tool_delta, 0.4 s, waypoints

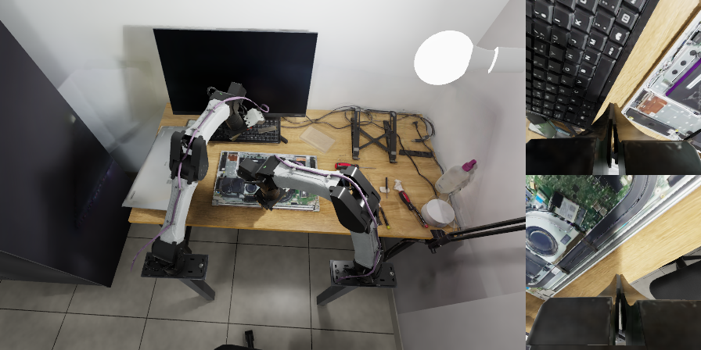R 15 889 404, 10 98 18, 70 6 -71, 0. L -112 885 709, 20 95 22, 37 13 -92, 0. Camera 945, 1 86 51, 100 -1 0

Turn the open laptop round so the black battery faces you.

R502506502496503501500 L499512505494499500500
